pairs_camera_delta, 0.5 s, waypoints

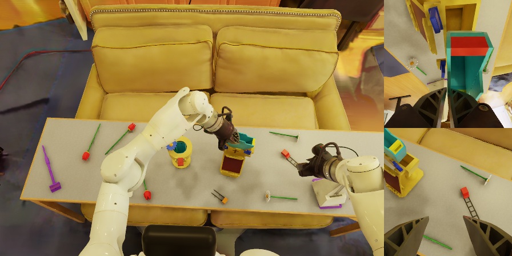R 416 134 1033, -18 -1 98, 93 -33 17, 43. L 190 50 1116, 65 45 61, 27 -89 37, 3. Camera 1450, -1 -46 -89

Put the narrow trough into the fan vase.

R: position x=+0 y=+0 z=+0 grip=+1 | L: position x=+0 y=+3 z=+24 rotation rx=-3.8 ry=-1.1 rz=+0.3 grip=-3
